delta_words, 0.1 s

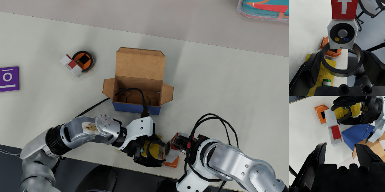R 93 723 68, -30 92 26, -83 -38 41, 50. L 35 836 64, 82 50 -28, -4 -44 -90, 62. Camera 899, 0 97 25, 100 0 0

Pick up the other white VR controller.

R right 2 up 5 tipnear 7 cw 8 tipleft 7 open 2 L right 0 tipaway 0 close 12
